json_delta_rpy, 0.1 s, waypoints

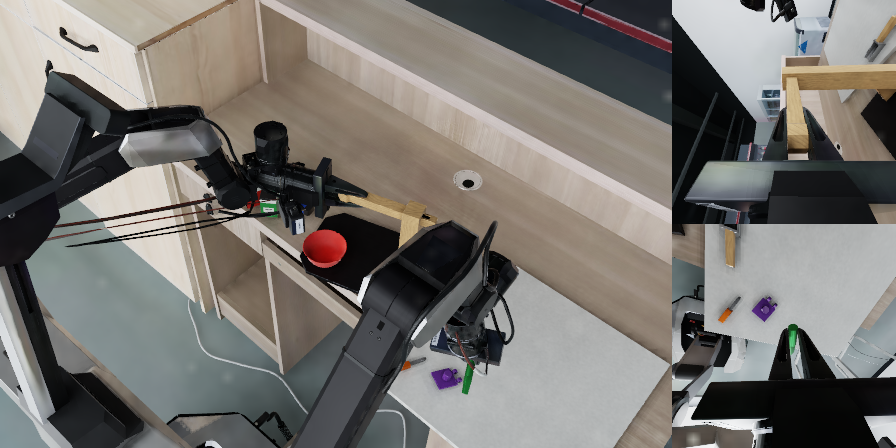R 405 -356 123, 27 -9 -96, 32 -93 18, 11. L 487 -59 221, 34 -94 1, 0 -1 -100, 18. Camera -151 -547 1073, 50 43 -75, 65 -76 0

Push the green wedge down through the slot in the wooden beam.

{"right": {"position": {"x": 9.1, "y": 15.9, "z": 27.0}, "rotation": {"roll": -0.1, "pitch": -6.3, "yaw": -1.7}, "grip": 0.00}, "left": {"position": {"x": 0.9, "y": 0.3, "z": 0.0}, "rotation": {"roll": 0.2, "pitch": 0.4, "yaw": -0.1}, "grip": 0.00}}
